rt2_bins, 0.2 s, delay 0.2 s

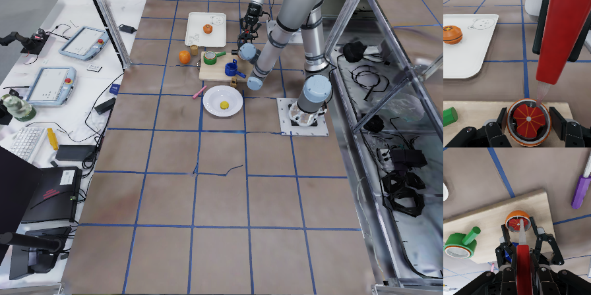R 301 -103 145, 22 56 -80, -93 36 -1, 18. L 317 -81 48, 1 -77 -64, -100 -1 0, 58. Camera 462 1122 1000, -2 -48 -88, -100 -1 3

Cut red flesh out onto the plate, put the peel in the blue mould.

0 128 128 128 128 128 129 255 128 128 128 128 128 128 199
